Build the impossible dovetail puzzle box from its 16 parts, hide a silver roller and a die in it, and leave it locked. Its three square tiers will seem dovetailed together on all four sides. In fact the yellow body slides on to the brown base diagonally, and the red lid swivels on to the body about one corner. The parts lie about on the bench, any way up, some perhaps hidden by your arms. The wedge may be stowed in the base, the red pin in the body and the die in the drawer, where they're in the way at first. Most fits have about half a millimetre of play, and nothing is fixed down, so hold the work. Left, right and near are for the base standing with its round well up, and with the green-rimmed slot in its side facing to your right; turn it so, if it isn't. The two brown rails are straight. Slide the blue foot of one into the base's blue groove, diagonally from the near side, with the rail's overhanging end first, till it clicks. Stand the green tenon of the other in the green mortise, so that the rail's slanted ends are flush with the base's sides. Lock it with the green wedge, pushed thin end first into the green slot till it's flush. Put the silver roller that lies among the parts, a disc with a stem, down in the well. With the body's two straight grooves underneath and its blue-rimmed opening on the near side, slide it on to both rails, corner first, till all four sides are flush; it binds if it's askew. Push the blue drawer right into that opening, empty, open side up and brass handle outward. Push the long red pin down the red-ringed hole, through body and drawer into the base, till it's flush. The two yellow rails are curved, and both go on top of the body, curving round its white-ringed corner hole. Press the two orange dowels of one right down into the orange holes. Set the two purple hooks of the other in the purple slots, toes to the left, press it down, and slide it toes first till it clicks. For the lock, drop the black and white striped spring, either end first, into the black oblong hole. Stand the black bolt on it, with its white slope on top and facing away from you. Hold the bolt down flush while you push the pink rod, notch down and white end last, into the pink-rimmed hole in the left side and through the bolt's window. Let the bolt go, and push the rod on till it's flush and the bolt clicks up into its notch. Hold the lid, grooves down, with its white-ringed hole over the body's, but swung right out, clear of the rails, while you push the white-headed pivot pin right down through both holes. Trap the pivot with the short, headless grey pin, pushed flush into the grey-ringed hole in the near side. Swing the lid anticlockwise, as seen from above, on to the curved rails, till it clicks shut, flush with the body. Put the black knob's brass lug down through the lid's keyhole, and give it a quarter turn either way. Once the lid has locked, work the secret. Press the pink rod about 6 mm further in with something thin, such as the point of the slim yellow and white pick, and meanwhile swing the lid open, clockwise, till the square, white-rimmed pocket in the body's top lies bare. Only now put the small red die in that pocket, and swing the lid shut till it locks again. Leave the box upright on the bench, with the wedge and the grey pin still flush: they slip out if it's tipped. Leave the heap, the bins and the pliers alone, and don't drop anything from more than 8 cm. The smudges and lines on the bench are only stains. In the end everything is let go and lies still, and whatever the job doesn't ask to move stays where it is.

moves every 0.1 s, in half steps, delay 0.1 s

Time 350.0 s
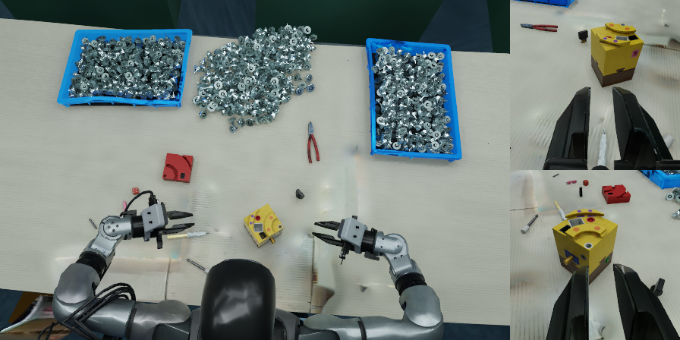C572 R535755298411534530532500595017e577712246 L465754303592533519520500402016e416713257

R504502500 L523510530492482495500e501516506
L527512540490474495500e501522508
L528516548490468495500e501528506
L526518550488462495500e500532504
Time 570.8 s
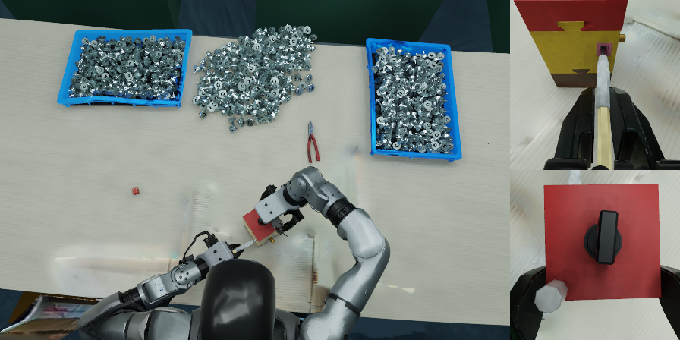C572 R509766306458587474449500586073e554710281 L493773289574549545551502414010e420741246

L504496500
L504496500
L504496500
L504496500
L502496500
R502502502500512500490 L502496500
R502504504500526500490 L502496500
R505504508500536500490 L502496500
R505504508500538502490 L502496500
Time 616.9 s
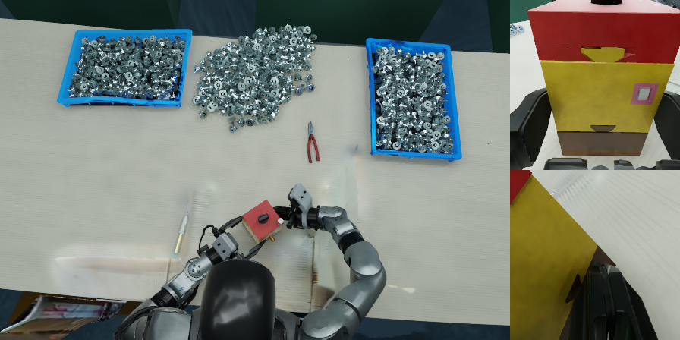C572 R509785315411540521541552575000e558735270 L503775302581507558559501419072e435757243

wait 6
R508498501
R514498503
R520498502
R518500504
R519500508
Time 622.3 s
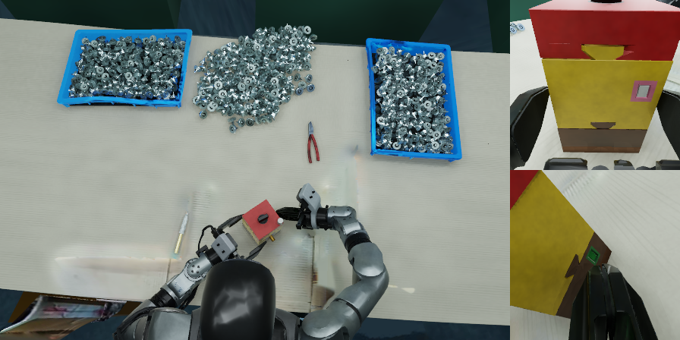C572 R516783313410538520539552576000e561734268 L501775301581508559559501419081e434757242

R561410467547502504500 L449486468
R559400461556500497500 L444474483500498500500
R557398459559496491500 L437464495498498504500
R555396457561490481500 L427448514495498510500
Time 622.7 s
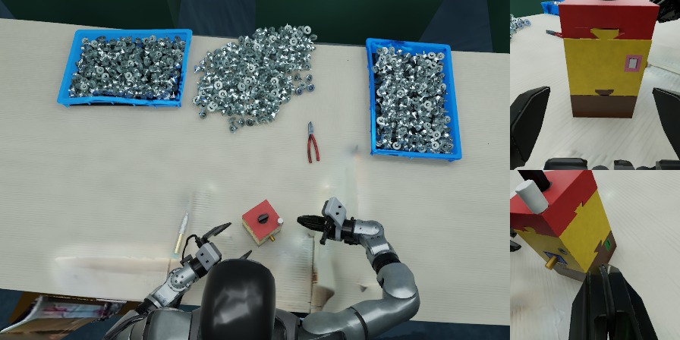C572 R528770305410532528539533586000e572724257 L491774296580510559559501419081e427750237

R554398455562486473500 L422440529491498515500
R532432473543492480500 L417432535489500515500
R511466491523496492500 L417430537489500515500
R502490506508502499500 L424434532489504513500
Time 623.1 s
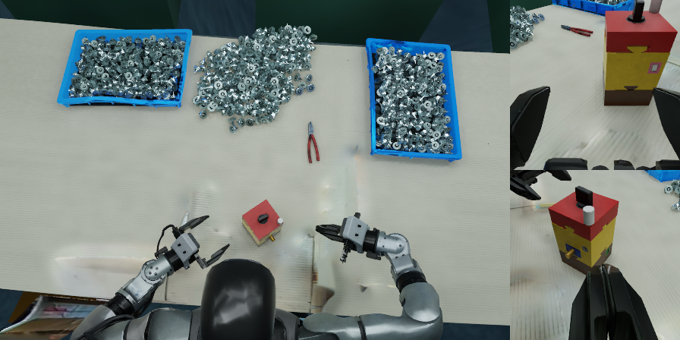C572 R536756298411534530533502594000e576712248 L477765299579522557558502418081e417735239

R511496507504506498500 L434438530491508511500
R511498507504506498500 L452448526497508506500
R511498507502506498500 L462458527501504506500
R511498509502506498500 L476468522
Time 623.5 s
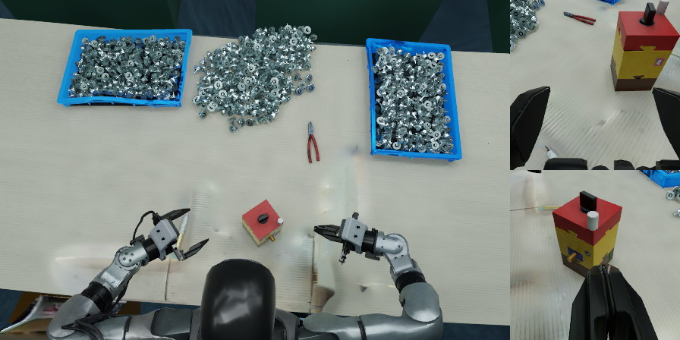C572 R535755298411533530532501595000e576712248 L468757301580532550553499415081e414718243

R511498509502506498500 L481478518504502504500
R511498509502506498500 L487486513
R511498509502506498500 L489494511
R511498509502506498500 L493498509
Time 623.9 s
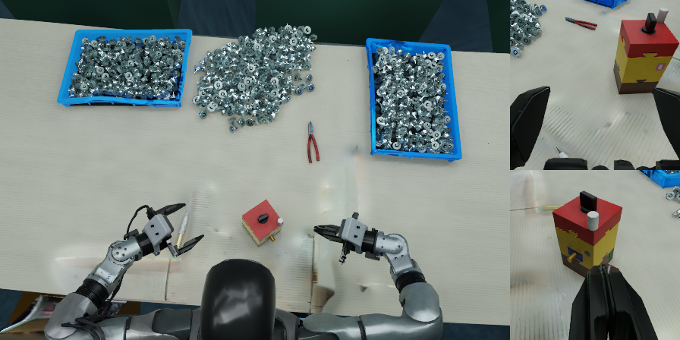C572 R535755298411533530532501595000e576712248 L466754303581532549551500414081e414716243

R511498509502506498500 L493500509
R511498509502506498500 L493500507
R511498509502506498500 L491502507
R509498507502506498500 L493500507
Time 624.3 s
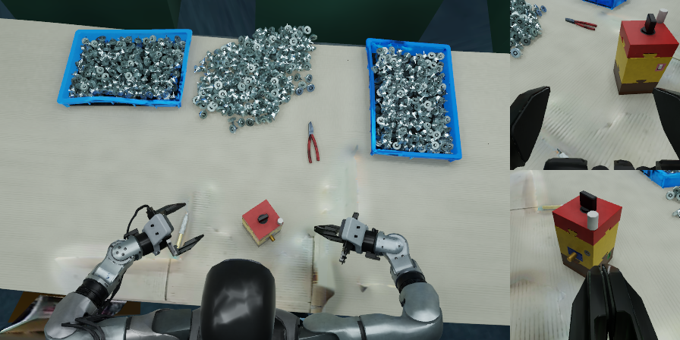C572 R535755298411534530532501595000e576712248 L466754303581532549551500414081e414716243

R506498505 L493500507
R504498504 L493500507
R504500502 L493500507
R504500502 L493500507
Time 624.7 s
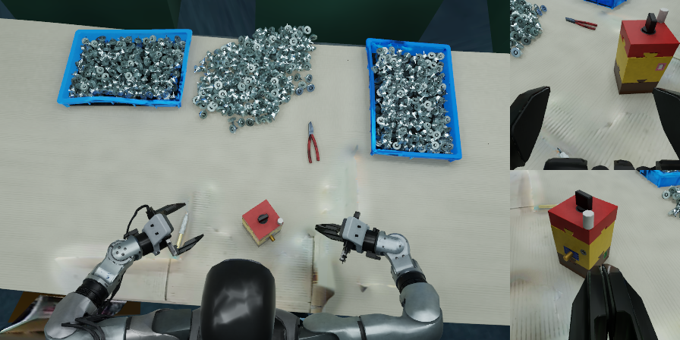C572 R536755298411534532533500594000e576712248 L466754303581532549551500414081e414716243

L493500507
L493500507
L495500506
L496498504
L496498502
L496500502
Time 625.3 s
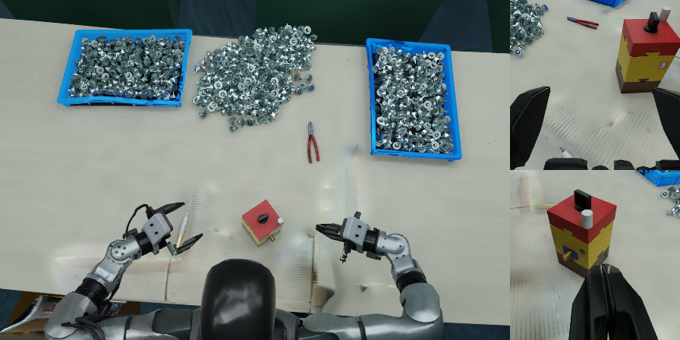C572 R536755299412534532534500594000e576711247 L465754303581532549552501414081e414716243

L498498502
L498500502
hold
hold
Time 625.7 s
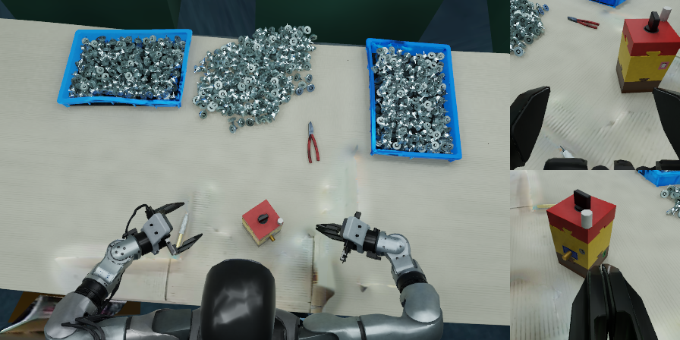C572 R536755299412534532534500594000e576711247 L465754303581532549552501415081e414715243

hold
R500500500500500500540
R500500500500500500540
R500500500500500500540
R500500500500500500540
R500498500500500500539
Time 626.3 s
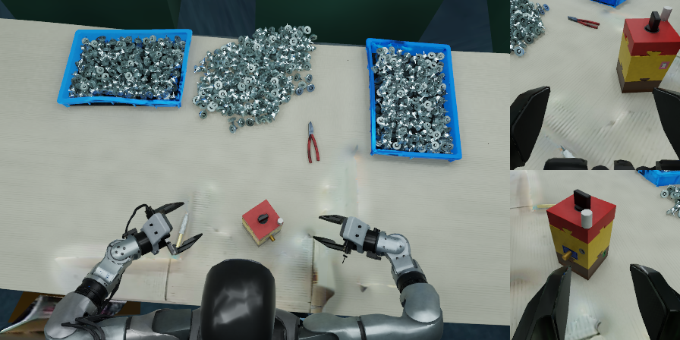C572 R536755299412534532534500594050e576711247 L465754304581533549552501415081e414715243

R500498500500500500524
R500500500500500500509
hold
hold
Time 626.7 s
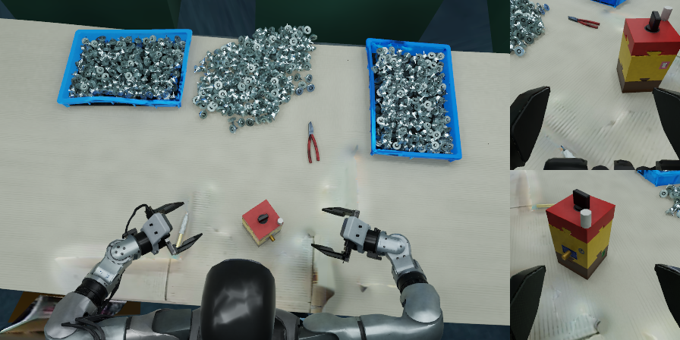C572 R536755299412534533534500594081e576711247 L465754304581533549552501415081e414715243

hold
hold
hold
hold
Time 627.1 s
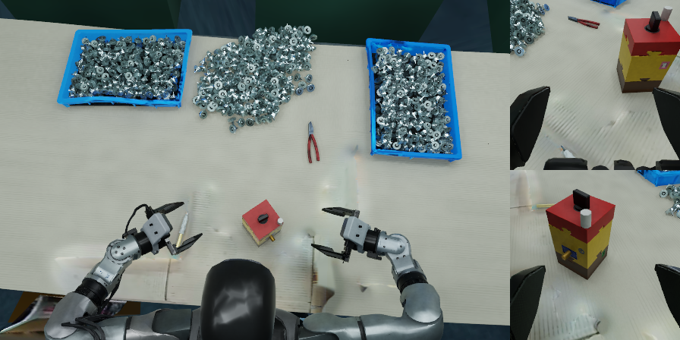C572 R536755299412534533534500594081e576711247 L465754304581533549552501415081e414715243

hold
hold
hold
hold
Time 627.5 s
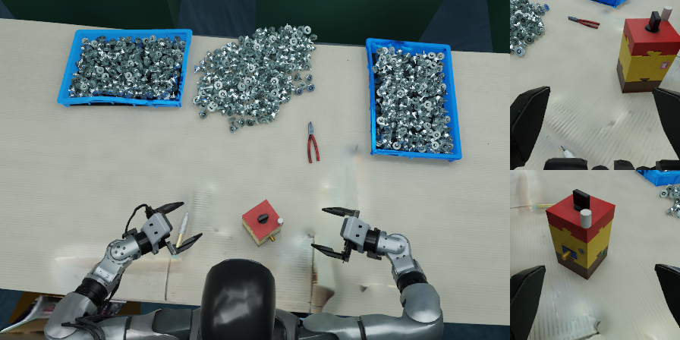C572 R536755299412534533534500594081e576711247 L465754304581533549552501415081e414715243

hold
hold
hold
hold
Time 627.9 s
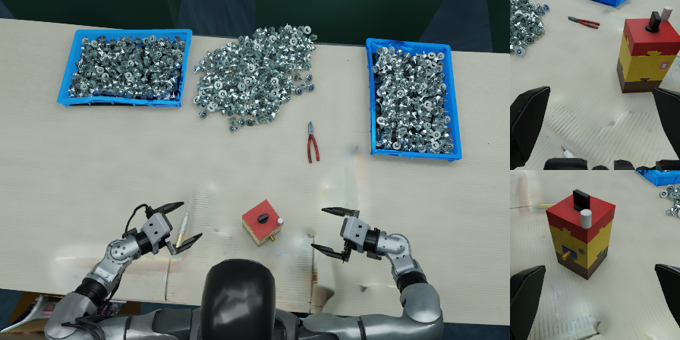C572 R536755299412534532534500594081e576711247 L465754304581533550552501415081e414715243

done
